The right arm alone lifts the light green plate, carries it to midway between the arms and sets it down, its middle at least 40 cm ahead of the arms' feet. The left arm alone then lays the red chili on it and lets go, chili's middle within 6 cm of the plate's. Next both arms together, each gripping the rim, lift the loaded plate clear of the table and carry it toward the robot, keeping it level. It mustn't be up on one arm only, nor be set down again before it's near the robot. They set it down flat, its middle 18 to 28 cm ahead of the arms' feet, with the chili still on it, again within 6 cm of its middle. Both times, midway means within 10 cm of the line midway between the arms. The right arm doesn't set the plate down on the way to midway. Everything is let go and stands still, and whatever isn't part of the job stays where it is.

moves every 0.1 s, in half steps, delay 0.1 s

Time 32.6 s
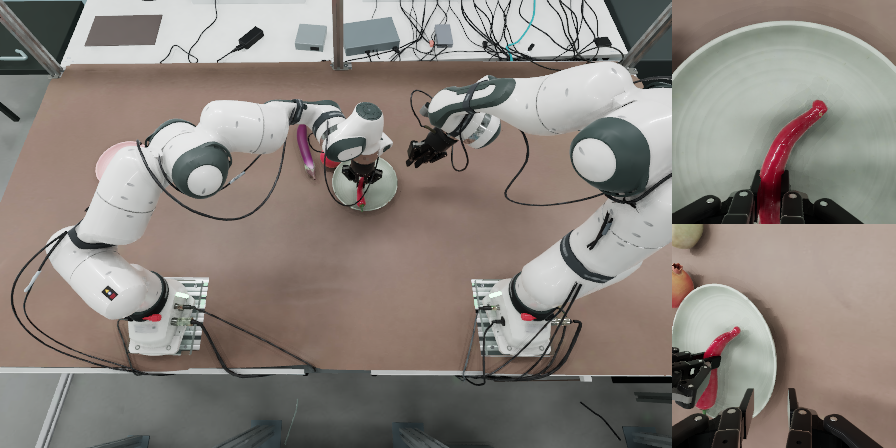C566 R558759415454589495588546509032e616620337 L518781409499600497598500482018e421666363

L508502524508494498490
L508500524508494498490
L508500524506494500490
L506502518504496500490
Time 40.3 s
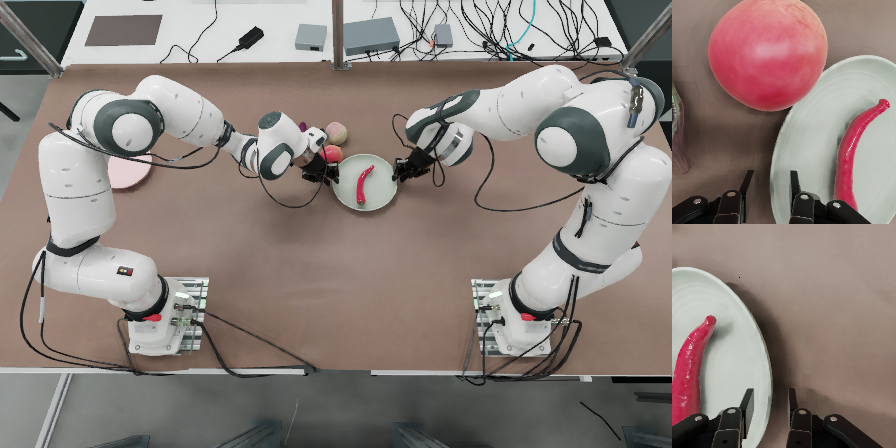C566 R549779413454589495588546509032e608629352 L495780412546589499589454498033e389648373

R496508506 L504504502
hold
hold
R504494498
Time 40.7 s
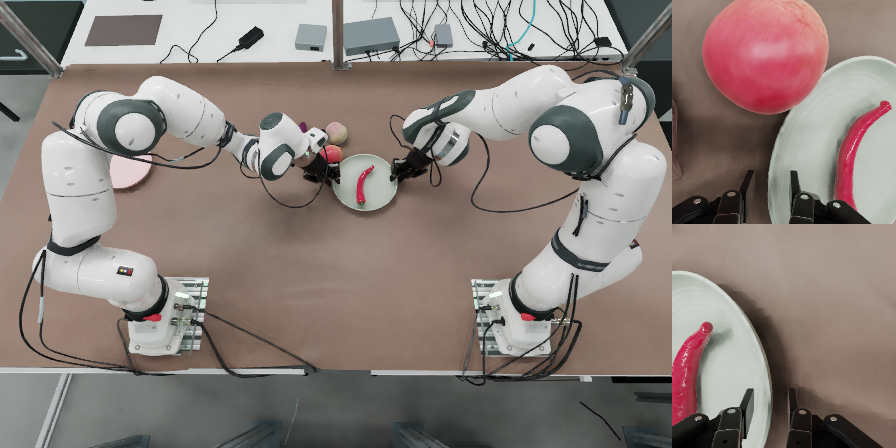C566 R548780414454589495588546509032e607631353 L496781412546589499589454498033e389649374

R504494498 L498496500
R504494498 L498496498
R504494498 L498496498
R502494498 L498498498
R502494496 L498498498
R500494496 L498498498
R500494496 L498498498
R502494496 L498498498
R502496496 L498498498
R504498494 L498498498
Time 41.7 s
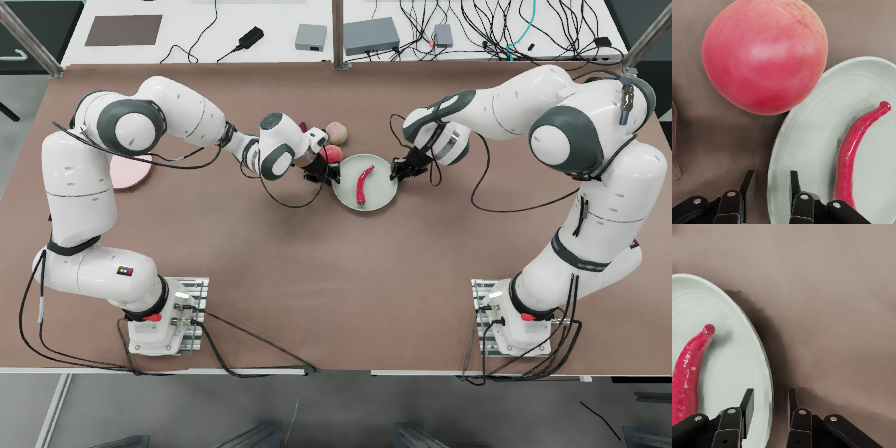C566 R548779415454589495588546509032e607630353 L496780412546589499589454498033e389649374

R504500492 L498498498
R502502492 L498498498
R502500494 L498498498
L498498498
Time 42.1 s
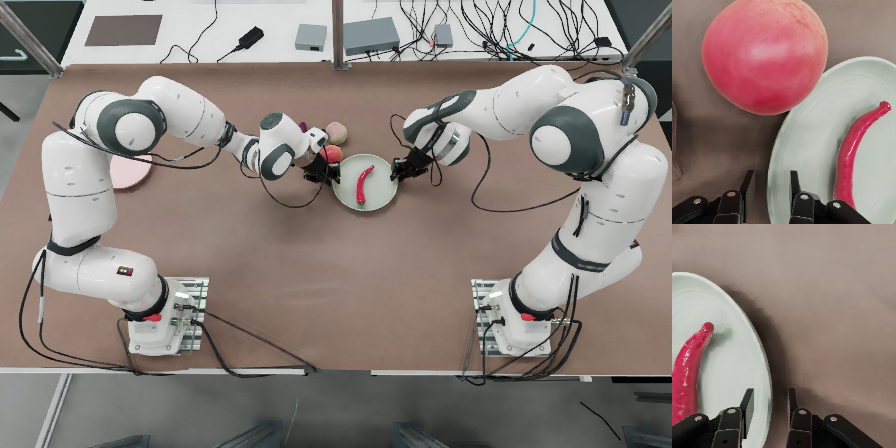C566 R548780414455589495589546509032e607630353 L496780412546589499589454498033e389649374

L498498498
L498498498
L498498498
R498500500500502502468 L498498498500500500468
R498500500500502502468 L498498498500500500468
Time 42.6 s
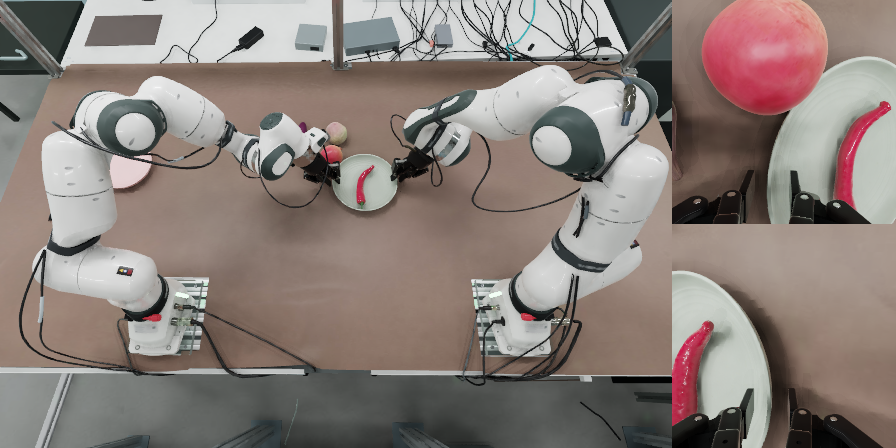C566 R548779414454589495588546509031e607630352 L496780412546589499589454498032e389649374

R498500500500500502470 L498498498500500500469
R500500500500498500486 L498498498500500500485
L498496500
hold
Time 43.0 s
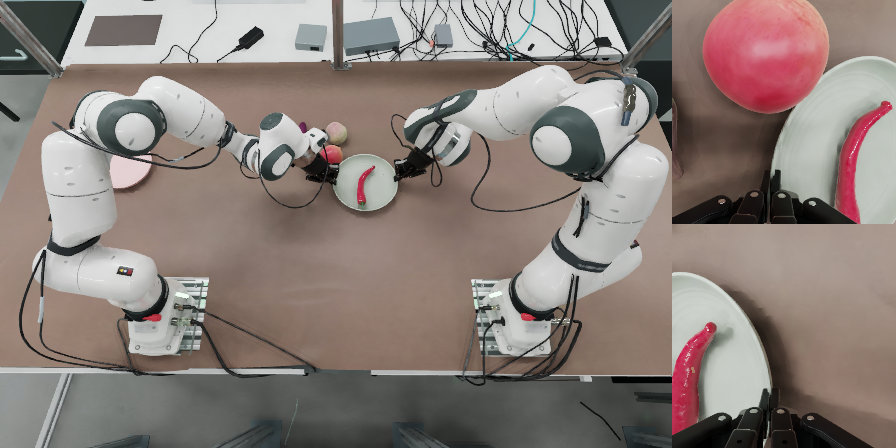C566 R548780414454589495588546508005e607630352 L496781412546589499589454498005e389649374

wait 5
R502496496 L504494494
R504490492 L506486488
R508476480 L512472476
R512460468 L516458466
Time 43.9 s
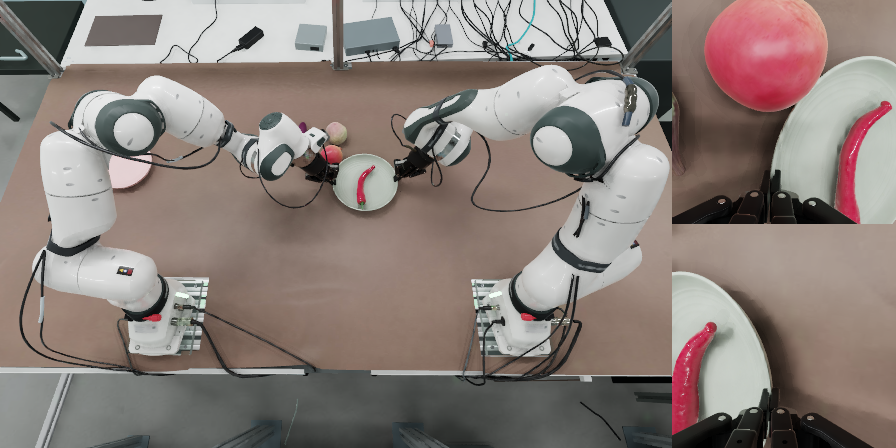C566 R548779413454589495588547509005e608629351 L496779411546589499589454498005e389647372

R514436454 L518434452
R514414444 L516412444
R499410426 L501408426
R481412410 L485412412
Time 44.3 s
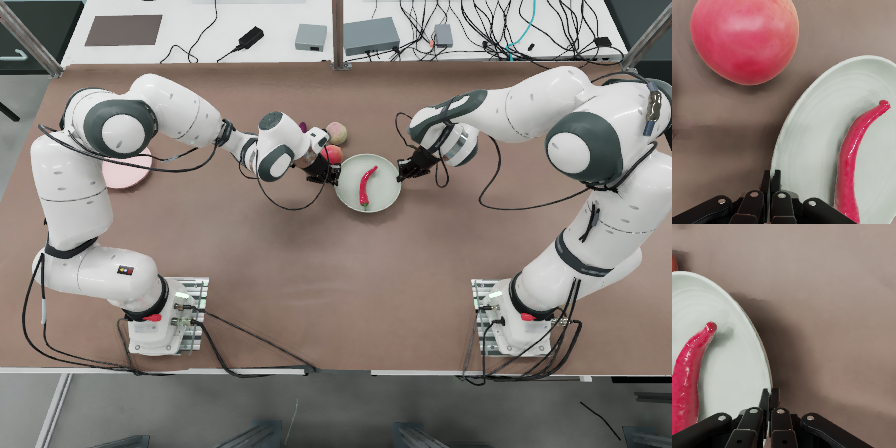C566 R550770408453588495588547510005e611624343 L498770405547588499588453498005e387641367

R461436402 L465436404
R449458402 L453460404
R453478420 L455480422
R451490428 L453490428
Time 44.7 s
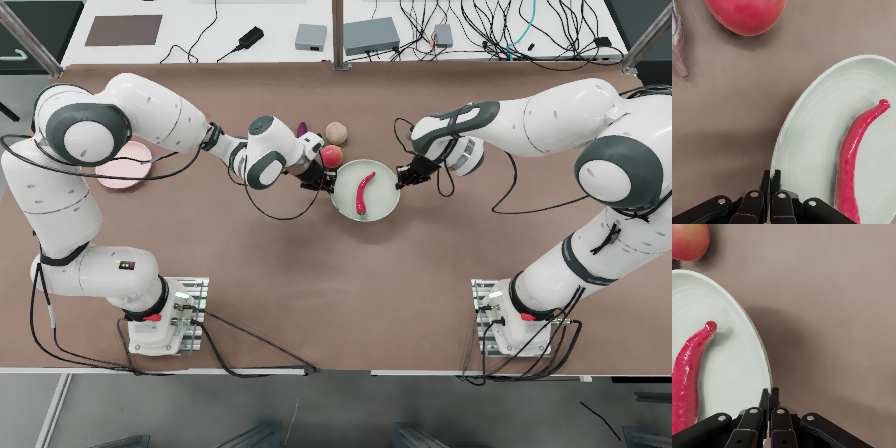C566 R544762393454589493588547511005e613618331 L492762391546589498589454498005e383632359

R449496432502506500496 L453496432
R454498440502508500496 L458496442
R452506440504508500496 L456504442
R452512440504508500496 L456512440
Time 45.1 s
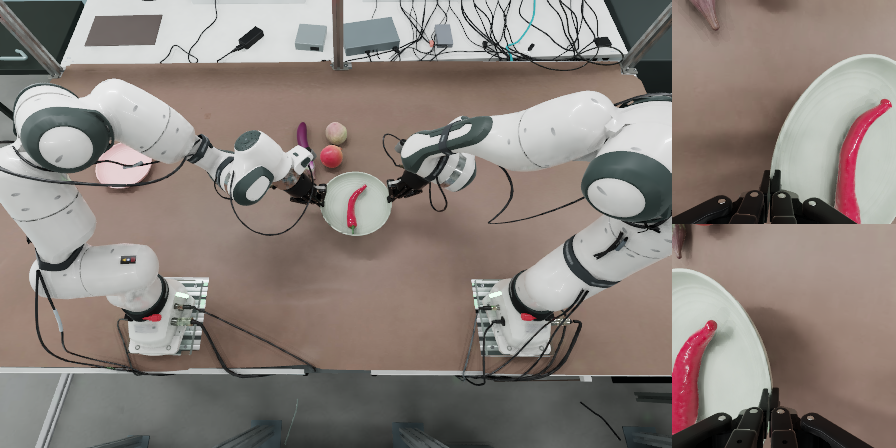C566 R537762383454588493588547511005e612618327 L485763380546589498589454498005e379628355

R458514448504508500496 L464514450
R466536460504506498496 L470532460
R474552474 L478544472
R480564486 L486550482
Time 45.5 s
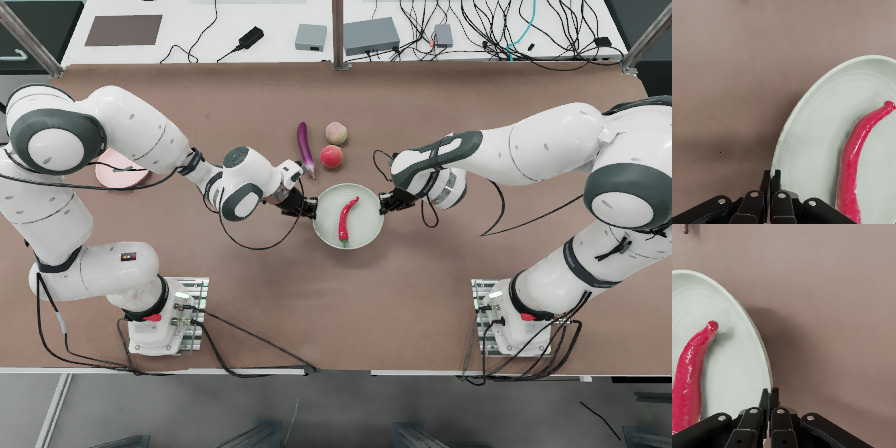C566 R531765373453588494588547510005e609618326 L479767372546589498589454498005e379627354

R488556498 L494542492
R494558506 L500544500
R500554512 L504544506
R504554512 L508544508
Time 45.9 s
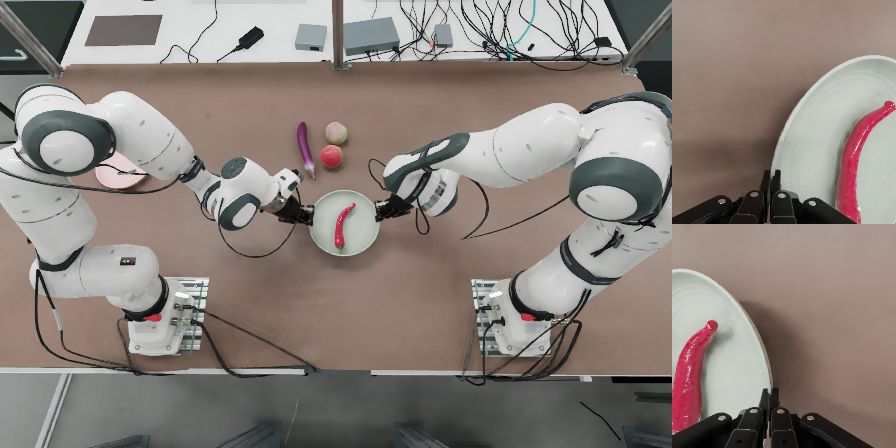C566 R529770372453588494587548510005e605620330 L477771370545589500589455497005e382628355

R506550510502504496496 L512542506
R508548510502504496496 L514540506
R510544512502506496496 L514538508
R510540512502506494496 L516536508
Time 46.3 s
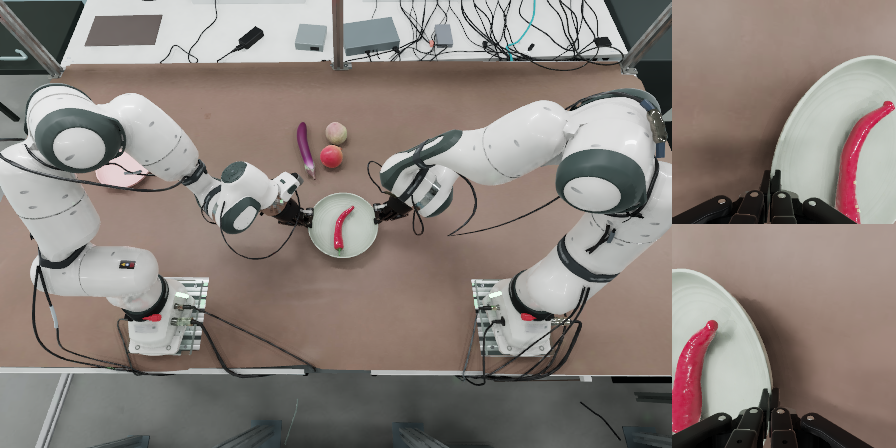C566 R528774371452588494587548510005e602622334 L476775369545589500589455497005e384631357

R510538514502506494496 L516534510
R510536514502504494496 L516532508
R510536512502504494496 L516532508
R510532512502504494496 L516526508
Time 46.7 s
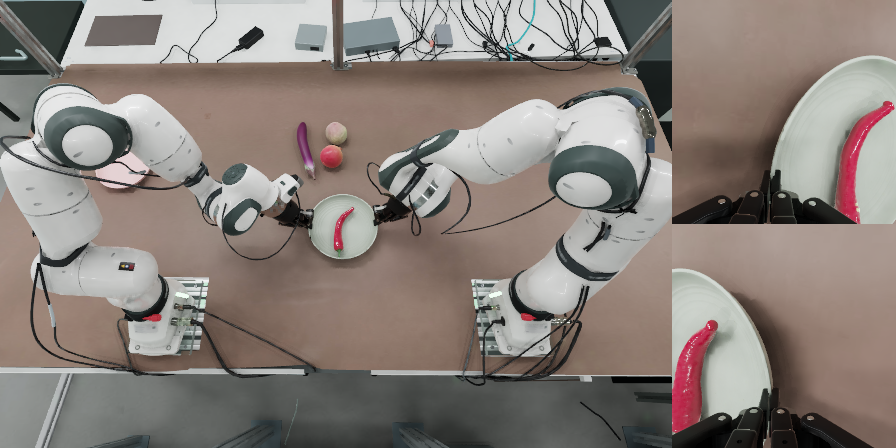C566 R528776371452588493587548510005e601624336 L476777369546589500589454497005e385632359

R512528514502506496496 L516524508
R512526514502506496496 L518520510
R512524514502506496496 L518518510
R512522514502504494496 L518518510
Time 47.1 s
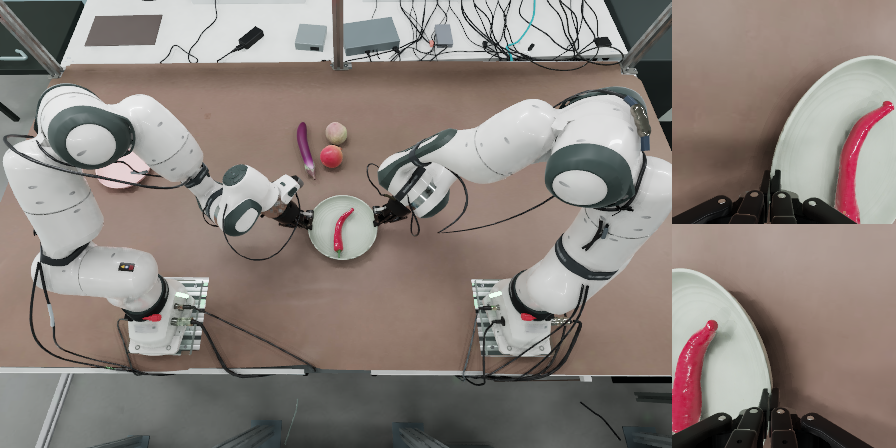C566 R528777371452588493587548510005e600624337 L476778369546589499589454497005e386633360

R512522516502504494496 L516516510
R510520514502504496496 L516516506
R508516510 L512512504
R504510508 L510506500
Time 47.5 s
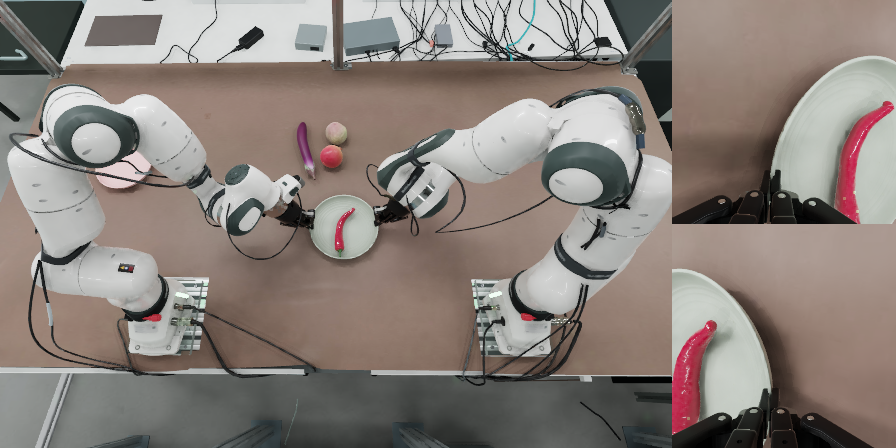C566 R529780372454588495588547509005e600625338 L477780371546589499589454498005e386634361

R502504506 L508500498
R502504506 L508498498
R502504506 L508498498
R502504506 L508498498
R502504506 L508498498
R502504506 L508498498
R502504506 L508498498
R502504506 L508498498
R502504506 L508498498
R502504506 L508498498
R500502504502500498528 L504500498500500500528
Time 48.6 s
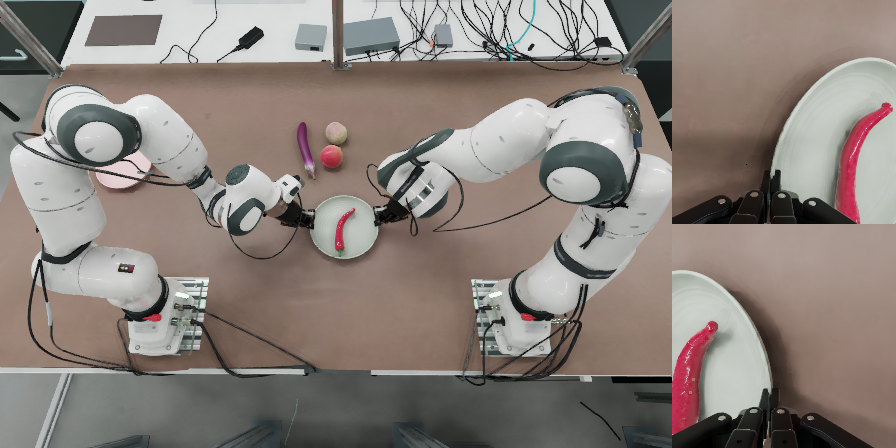C566 R529780372453588495588547509005e599626339 L477781371546589499589454498005e387635362

R500500500502500498528 L500500500500500500528
R500500500502500498528 L500500500500500500528
R490496494498500502514 L498500500500500500515
R488480494 L492488502
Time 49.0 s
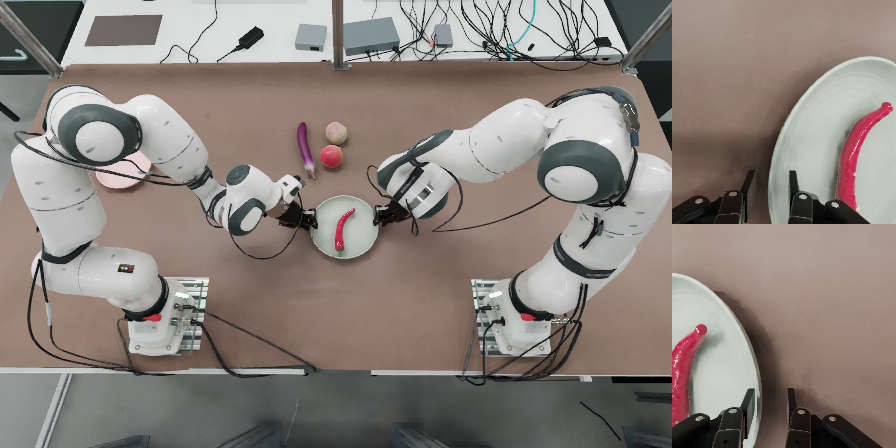C566 R532781373456590496589544509033e599626339 L477781370546589499589454498032e387636362

R492466496 L486478502
R502442496 L476452502
R510418494 L466430502
R512390490 L456410500
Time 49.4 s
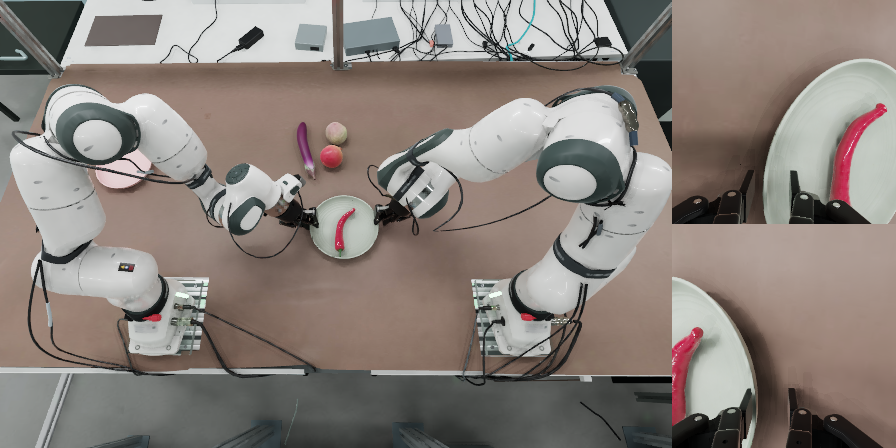C566 R532780375456590497589544509032e601625337 L479777371549587498587451500032e383634362

R516372478496500506500 L444402500504502508500
R514376470496498504500 L442412498506504512500
R514390462496498504500 L442434496508504516500
R514424460494498502500 L444468492508502518500
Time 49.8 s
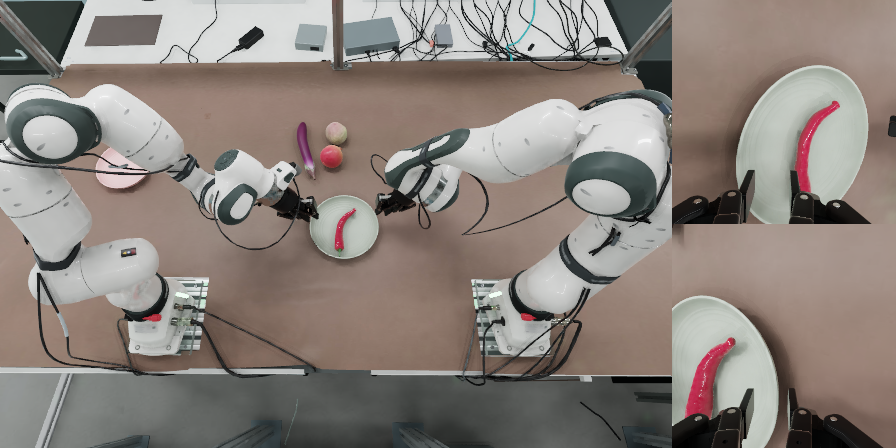C566 R532766378454589498588546510032e607620329 L479762372553585497585447500032e372629358

R514452462494500502500 L450494490506500518500
R512472464492500500500 L454510490506500516500
R508482466492500500500 L460514492504500516500
R504482468492500500500 L462512494504500514500
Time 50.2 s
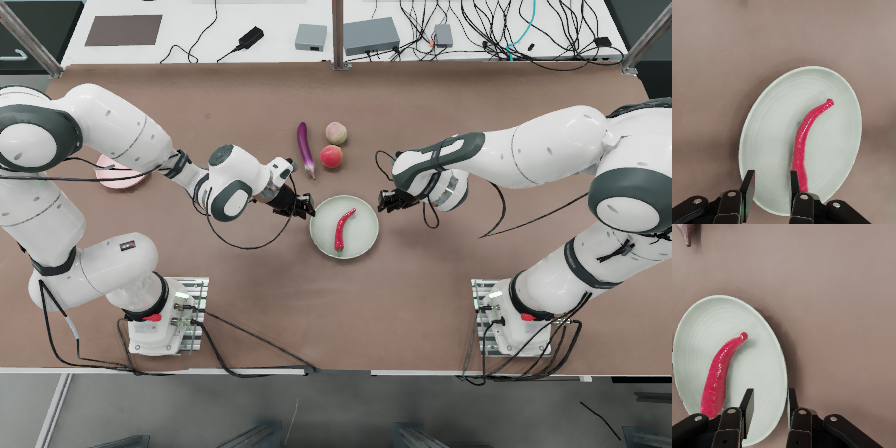C566 R534763376454589499588546510032e611617323 L477760371552586497586448499032e369626353

R502482470492498500500 L464512496504500514500
R502480476494500500500 L466510500506498514500
R502480484 L472506506506498512500
R502482492 L482502508506498508500
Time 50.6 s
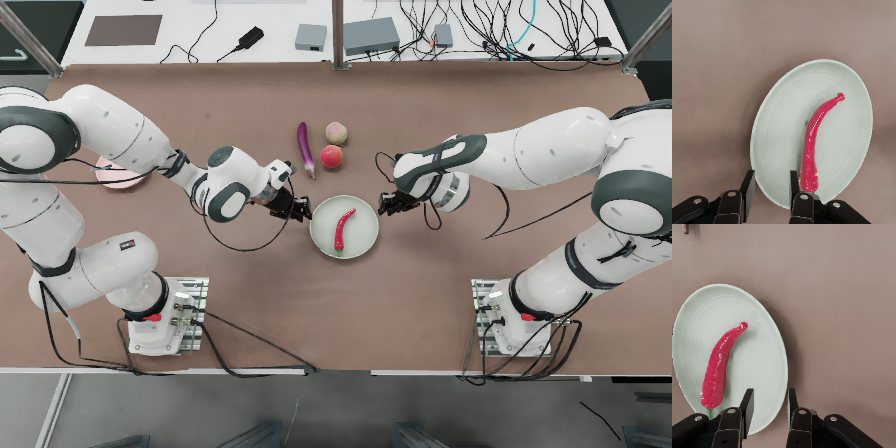C566 R534762373454589495588546510032e612617322 L473761370548588497588452499032e369625351

R502490496 L492498510506498504500
L498498508
R498504500 L504498504
R496506500 L506498500
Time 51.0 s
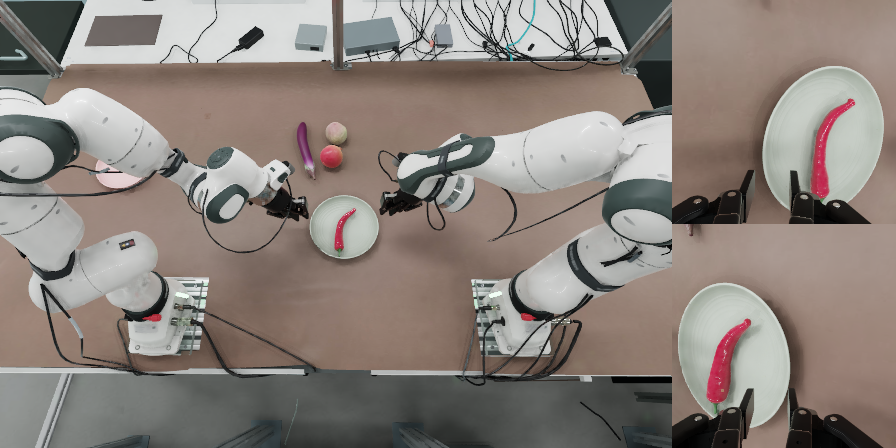C566 R535760373454589496588546509032e614616319 L471761371545589500589455498032e370623348

R494506500 L508498498
R494506500 L508498496
R494506500 L508498496
R494506500 L508498496
R494506502 L508498496
R496506502 L508498496
R496506504 L508498496
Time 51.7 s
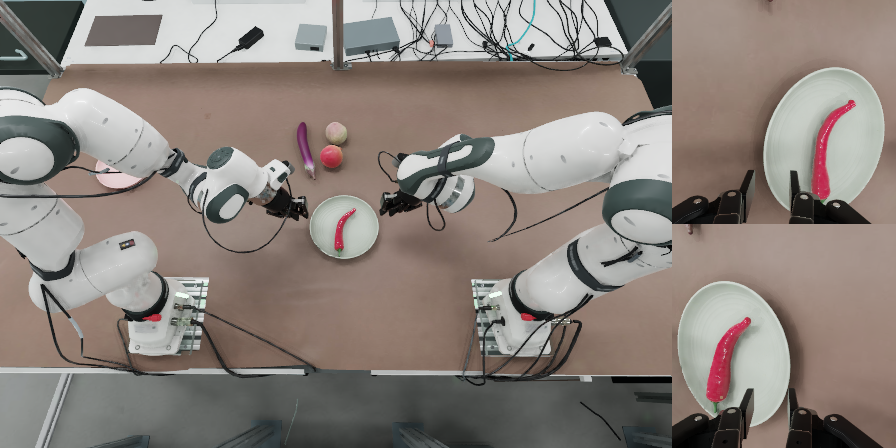C566 R535760372454589495588546509032e613616319 L471761371545589500589455498032e370623347

R496504504 L508498496
R494502506 L508500496
R496500506 L506500496
R498498506
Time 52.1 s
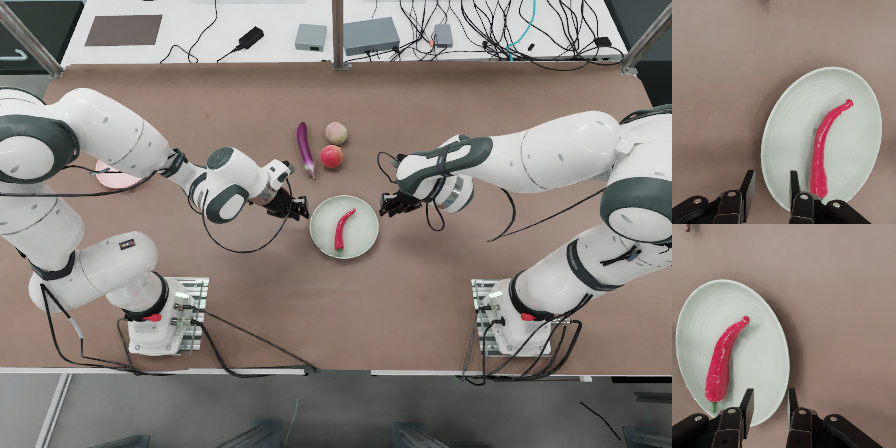C566 R534760372454589495588546509032e613616320 L472761371546589500589454498032e370623348

R500498504
L498502504
L498502506
L498500504
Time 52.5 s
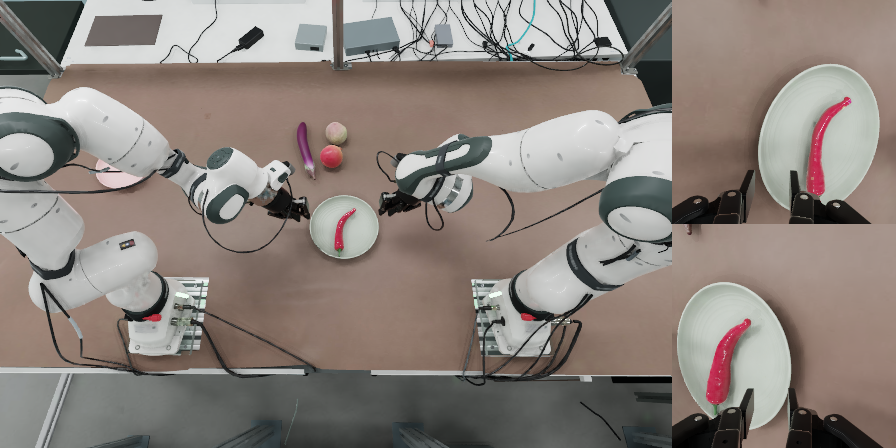C566 R534760373454589496588546509032e613616320 L472761370547588499588453499032e370623349

hold
hold
hold
hold
hold
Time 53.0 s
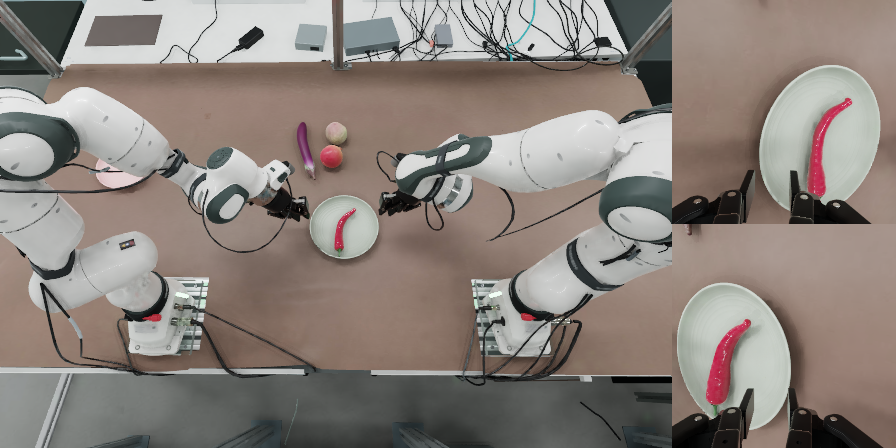C566 R534760373454589496588546509032e613616320 L472761371547588499588453499032e370623349

hold
hold
hold
hold
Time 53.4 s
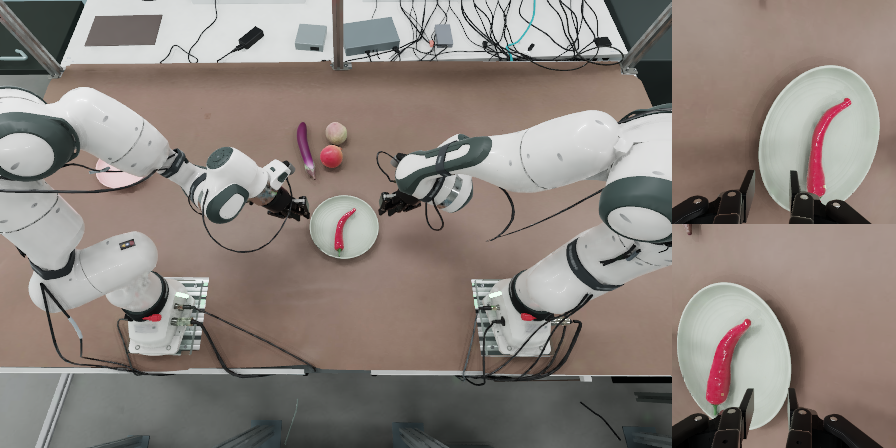C566 R534760373454589496588546509032e613616320 L472761371547588499588453498032e370623349

hold
hold
hold
hold
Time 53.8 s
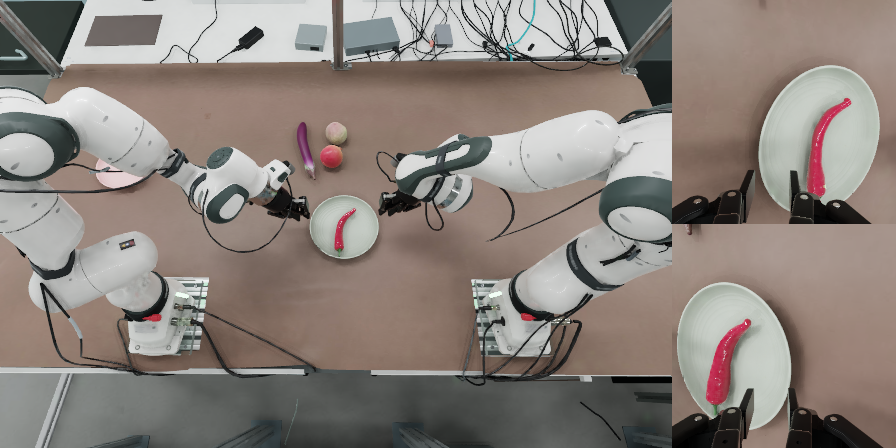C566 R534760373454589496588546509032e613616320 L472761371547588499588453498032e370623349

done
